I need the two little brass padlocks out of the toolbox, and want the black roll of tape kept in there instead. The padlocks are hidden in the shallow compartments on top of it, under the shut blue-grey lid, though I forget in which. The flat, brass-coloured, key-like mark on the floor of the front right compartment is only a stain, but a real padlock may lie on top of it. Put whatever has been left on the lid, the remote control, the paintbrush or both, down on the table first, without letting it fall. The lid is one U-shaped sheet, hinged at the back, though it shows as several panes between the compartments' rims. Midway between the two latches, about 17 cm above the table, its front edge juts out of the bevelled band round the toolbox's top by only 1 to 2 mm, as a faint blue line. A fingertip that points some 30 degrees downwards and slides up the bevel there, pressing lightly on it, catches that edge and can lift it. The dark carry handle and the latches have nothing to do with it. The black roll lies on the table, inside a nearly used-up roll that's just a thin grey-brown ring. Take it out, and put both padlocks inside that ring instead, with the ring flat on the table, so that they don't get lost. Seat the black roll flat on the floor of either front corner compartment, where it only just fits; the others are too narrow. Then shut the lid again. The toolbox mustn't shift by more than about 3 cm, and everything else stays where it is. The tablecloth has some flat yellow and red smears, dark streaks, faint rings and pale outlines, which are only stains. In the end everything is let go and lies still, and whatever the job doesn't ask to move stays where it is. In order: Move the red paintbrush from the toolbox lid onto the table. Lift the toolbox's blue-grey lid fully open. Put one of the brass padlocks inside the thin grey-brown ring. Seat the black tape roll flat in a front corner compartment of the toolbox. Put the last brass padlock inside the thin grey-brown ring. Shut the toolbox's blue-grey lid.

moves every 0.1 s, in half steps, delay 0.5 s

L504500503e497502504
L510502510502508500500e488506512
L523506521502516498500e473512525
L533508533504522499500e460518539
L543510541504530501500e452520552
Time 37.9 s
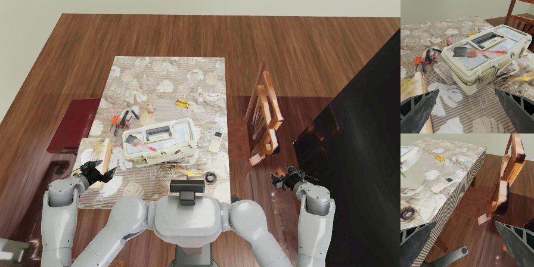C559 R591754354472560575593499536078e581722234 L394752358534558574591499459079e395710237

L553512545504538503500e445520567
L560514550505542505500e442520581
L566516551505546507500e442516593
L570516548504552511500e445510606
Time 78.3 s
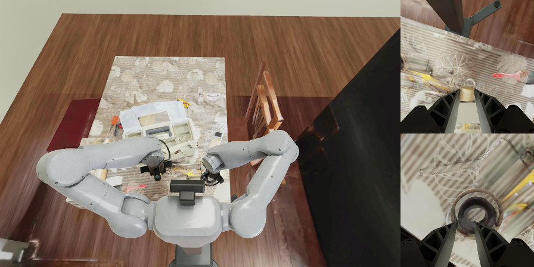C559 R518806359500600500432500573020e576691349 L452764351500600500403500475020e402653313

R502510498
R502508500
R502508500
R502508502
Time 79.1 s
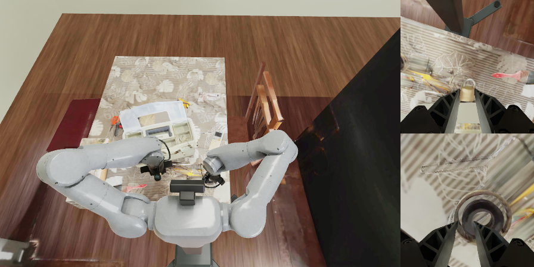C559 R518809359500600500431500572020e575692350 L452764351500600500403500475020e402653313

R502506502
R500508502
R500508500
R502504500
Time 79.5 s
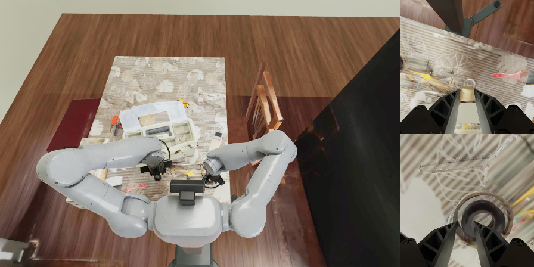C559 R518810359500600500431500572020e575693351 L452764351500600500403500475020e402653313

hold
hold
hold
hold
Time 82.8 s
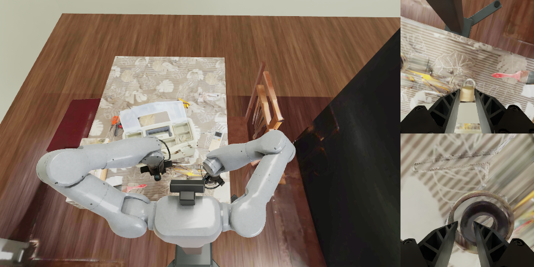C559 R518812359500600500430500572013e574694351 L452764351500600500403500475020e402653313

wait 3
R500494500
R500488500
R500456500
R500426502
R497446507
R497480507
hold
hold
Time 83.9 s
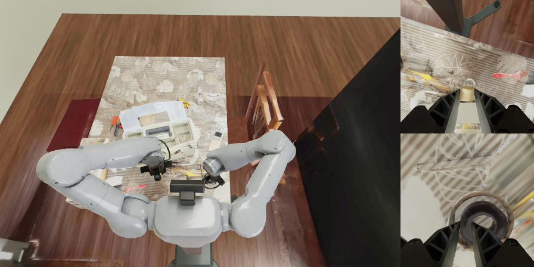C559 R519807358501600499430502572012e575691350 L452764351500600500403500475020e402653313

hold
R483462517502488500490
R467424533504474499490
R456408551510466500490
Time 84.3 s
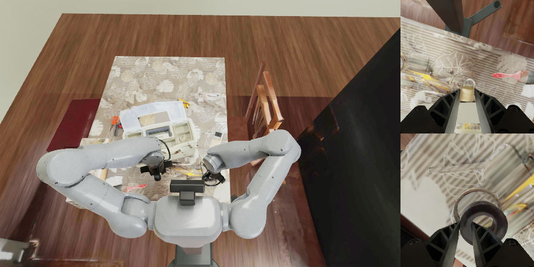C559 R518803359500600500430500572012e575686348 L452764351500600500403500475020e402653313

R455408553510466500490
R455408553511466498490
R454408552511466498490
R454408552510466500490
R454408550510466500490
R454408550511466498490
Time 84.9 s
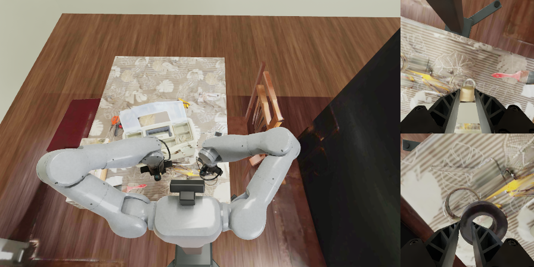C559 R511786365500600502416499555012e572678346 L452764351500600500403500475020e402653313

R454408550511466498490
R471446533506480499490
R489484514
hold
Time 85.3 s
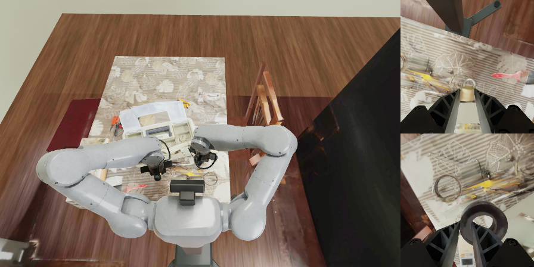C559 R501765375500600508404498528012e566669344 L452764351500600500403500475020e402653313

hold
hold
R491502515502494500490e495506507
R470508551506480501490e479522525
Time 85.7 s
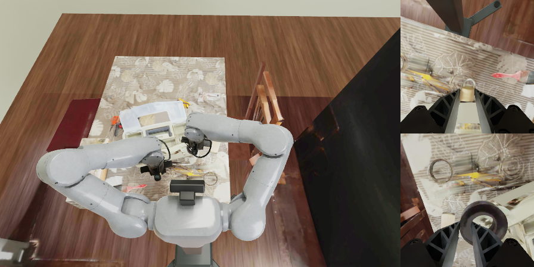C559 R496756381499599511401497516012e562666343 L452764351500600500403500475020e402653313

R445516587507464503490e459542545
R434528602508456501490e445560555
R439538594507458497490e441568554
R452540572503466494490e447566543
R468532541501480496490e465546526
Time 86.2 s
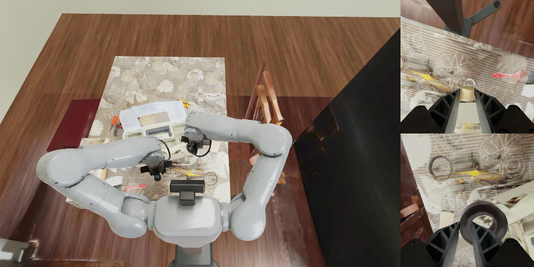C559 R492757389498599515400497505012e558670347 L452764351500600500403500475020e402653313

R483516513498492500490e484520511
R494506501
hold
hold
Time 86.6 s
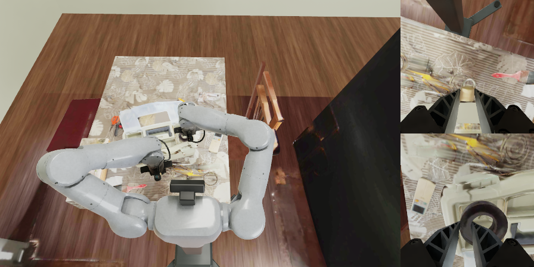C559 R483762406496598519402500478012e551678354 L452764351500600500403500475020e402653313

hold
hold
R498502500
R498504500
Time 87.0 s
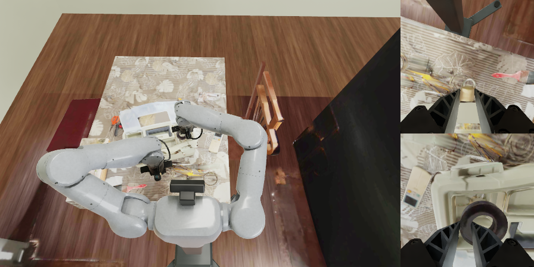C559 R481764408496598519403501475012e548683356 L452764351500600500403500475020e402653313

R498506500
R500508500
R500508500
R500508500
R500508500
R502508500
R502508500
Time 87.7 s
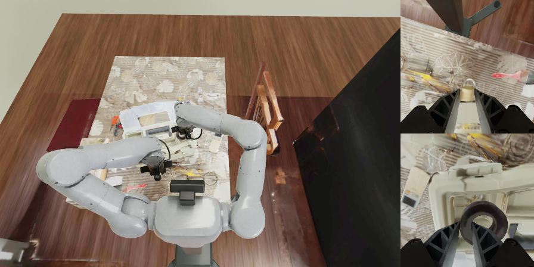C559 R481765408495598518403500475012e547683357 L452764351500600500403500475020e402653313

R502508500
R503508496498500502490
R503506494
R503506494
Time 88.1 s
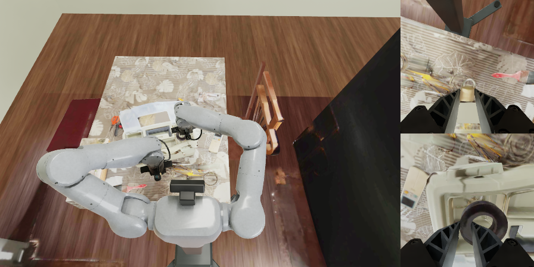C559 R481766408495598518403500474012e547684357 L452764351500600500403500475020e402653313

R503506496498500500490
R502506498493500497490
R502506500487502495490
R500506502492502499490
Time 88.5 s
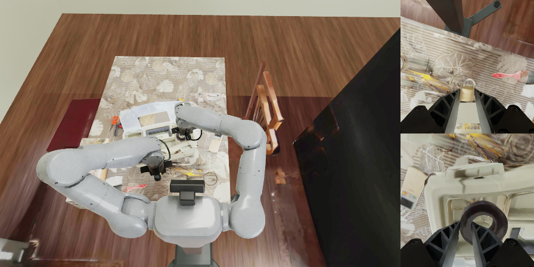C559 R481767407494598518403499474012e547685357 L452764351500600500403500475020e402653313

R500506502494500499490
R502508502489500496490
R501506504493500497490
R500506502496500497490
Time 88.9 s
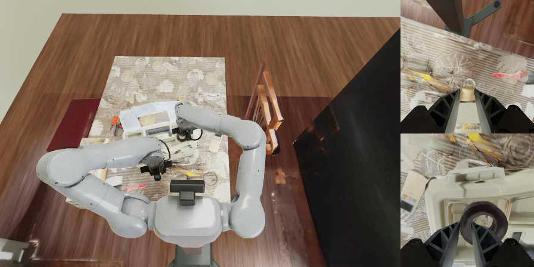C559 R481768407496599512403499475012e546685358 L452764351500600500403500475020e402653313

R500506500494500499490
R500506502
R502506502496502497490
R502508500494500497490
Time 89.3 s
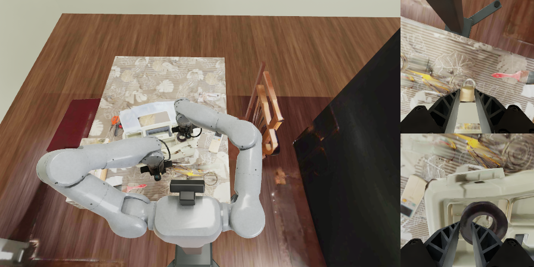C559 R481769407497600507403499475012e543687358 L452764351500600500403500475020e402653313

R500506502
R502504500
hold
hold
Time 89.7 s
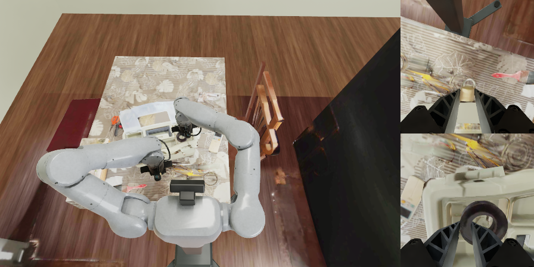C559 R481770407498600503403499475012e541688359 L452764351500600500403500475020e402653313

hold
R502504500
R502506500
R500508500
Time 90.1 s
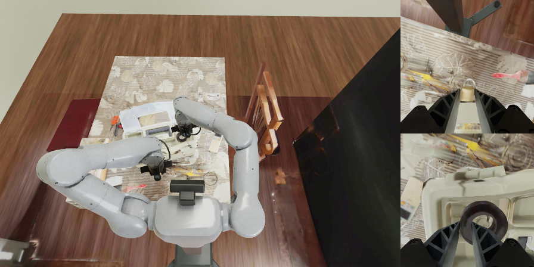C559 R481771407499600502403499475012e540689359 L452764351500600500403500475020e402653313

R500508500498500500490
R500508500
R500506502
R500506500
R500506500
R500508500498500498490
R500508500
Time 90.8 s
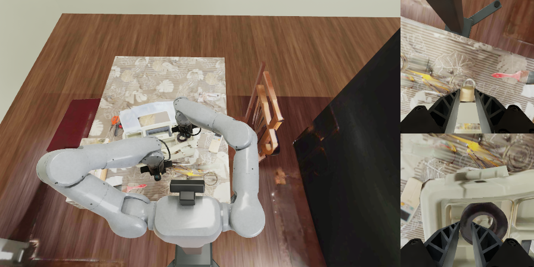C559 R481772407499600501403499475012e540690359 L452764351500600500403500475020e402653313

R498508500
R498508500
R500508502
R500506502
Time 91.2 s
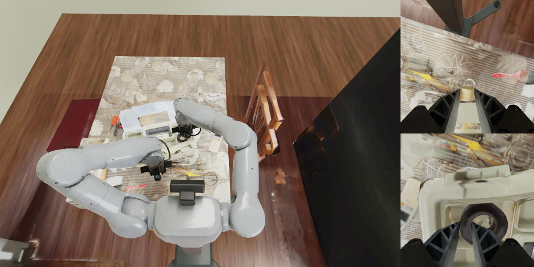C559 R481773408500600501403500475012e539690360 L452764351500600500403500475020e402653313

R500506500
R498506500498502500490
R500504500
hold
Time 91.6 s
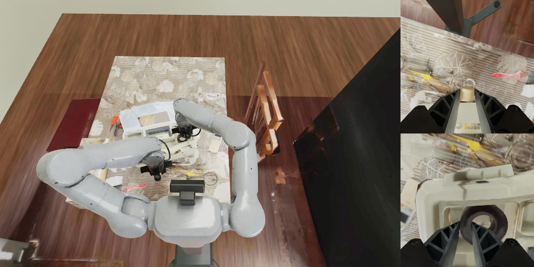C559 R481775407500600500403500475012e538691360 L452764351500600500403500475020e402653313

hold
hold
R500502500500500500514
R500502500500500500505
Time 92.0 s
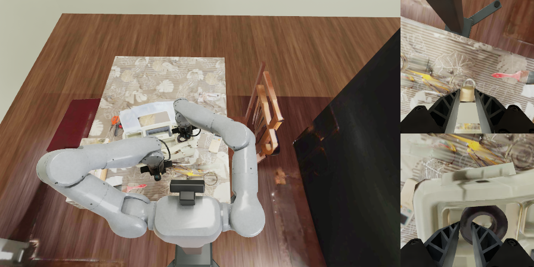C559 R481776408500600499403500475012e538692360 L452764351500600500403500475020e402653313

hold
hold
R498488500
R498476500
R497450507501506504500
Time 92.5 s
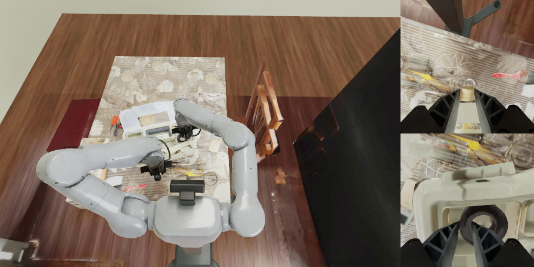C559 R481776408500600499403500475019e538692360 L452764351500600500403500475020e402653313

R495432513503514507500
R496438524504526511537
R493452525503532515537
R495460526503534515524
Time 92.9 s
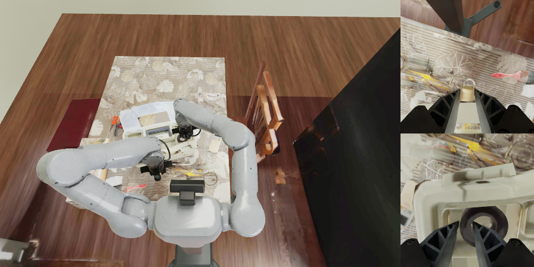C559 R481774407500600499403500476017e538691360 L452764351500600500403500475020e402653313

R495460526503534515506
R495460526501534514500
R495458526501534514500
R495458526503532515500
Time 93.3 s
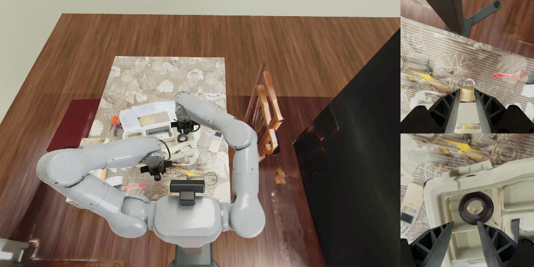C559 R480764410493600500401493492048e540687358 L452764351500600500403500475020e402653313

R495460526503532517500
R493460525503534517500
R494460523503534515500e510478490
R492462523503532515500e508478491
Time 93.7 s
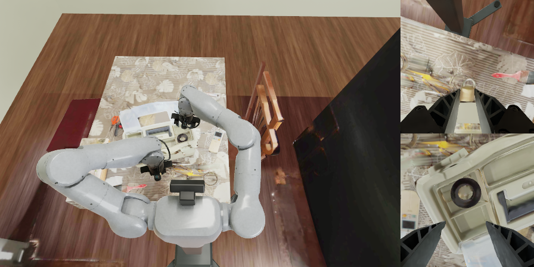C559 R478757415483599504403483518054e543685358 L452764351500600500403500475020e402653313

R497462528504532513500
R495466528501532514500
R492464529501532516500
R492466529503534515500
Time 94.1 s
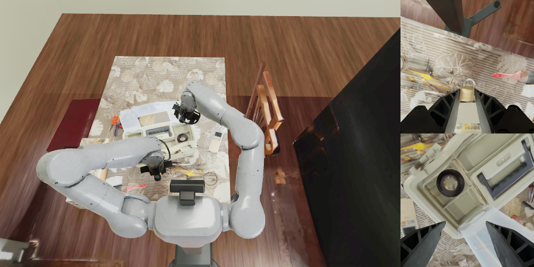C559 R476749420473595512415470543054e546682357 L452764351500600500403500475020e402653313

R492468531503534515500
R491470529503532515500
R492472531503532515500
R492472531501532516500
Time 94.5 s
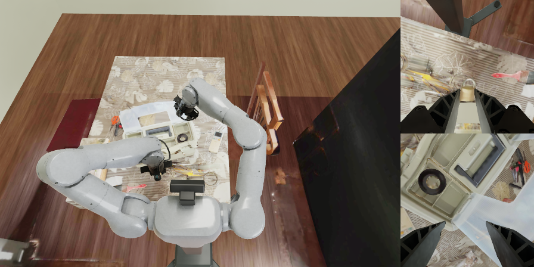C559 R475744425468593519429463560054e547681356 L452764351500600500403500475020e402653313

R492472531501532516500
R492476533501532514500
R490478531501532514500
R493486517502518509500
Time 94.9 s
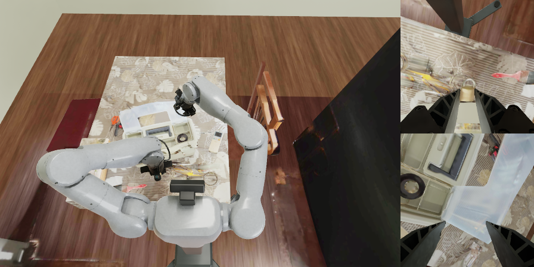C559 R473738432464589529451455575054e548680355 L452764351500600500403500475020e402653313

R495496503
hold
hold
hold
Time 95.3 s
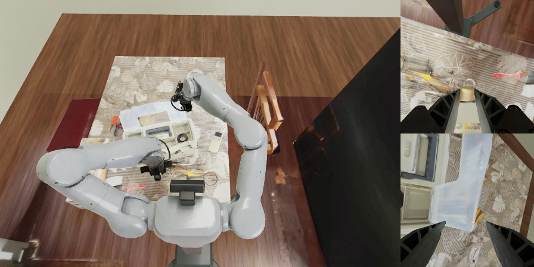C559 R472733439463584539476450583054e547680356 L452764351500600500403500475020e402653313

L500502508e508498510
L503510529501498506490e529494532
L508520554502498513490e558492562
L527534574503502515490e585496589
L552552583505508517490e608512608
L585574577503514515490e628536620
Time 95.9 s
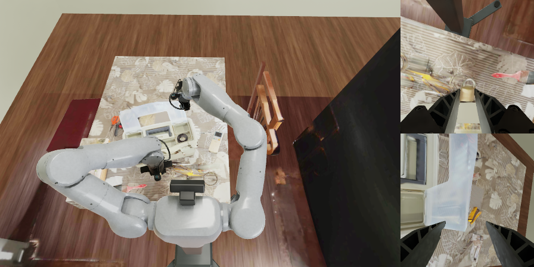C559 R471733439463584541478450584054e547680356 L452764351500600500403500475020e404653316

L623596560501520506490e639562616
L655612529496524499490e642584602
L679620491493524495490e639602583
L685614458492522488490e627606559
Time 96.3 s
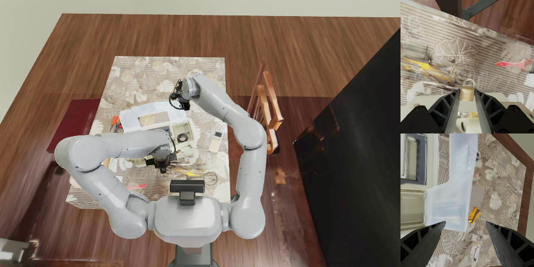C559 R471733439463584541478450583054e547680356 L459772368489599504403490477020e422656332

L671596435491520484490e605596534
L637570432490516486490e578576517
L585542451494510491490e548548507
L534518480e520520502
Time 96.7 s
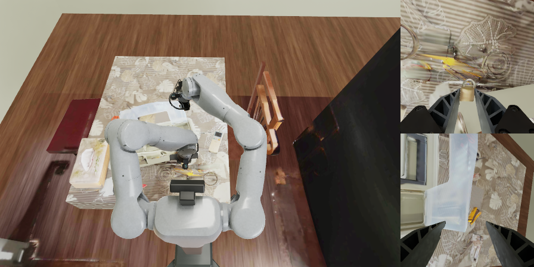C559 R471733439463584541478450583054e547680356 L487791374490599505401491490020e445668348

L507504495
hold
hold
hold
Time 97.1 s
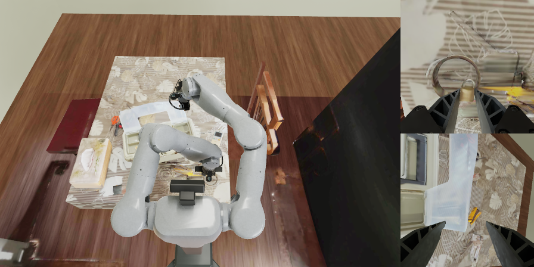C559 R471733439463584541478450583054e547680356 L515806363500600500400500502020e461682355

L509508496
L516516491
L519518487500498502490
L510522492e495538513
L503528496e484544519
L503528494
